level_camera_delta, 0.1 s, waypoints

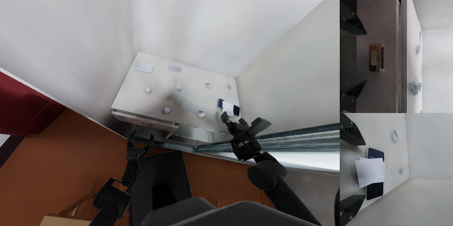R 476 475 218, 30 42 86, 94 0 -34, 102. L -58 610 126, 16 26 95, 99 0 -17, 95. Camera 531, 16 91 39, 99 -17 0

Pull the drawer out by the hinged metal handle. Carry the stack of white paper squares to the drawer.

R511522522500499500501 L507508526500500500499
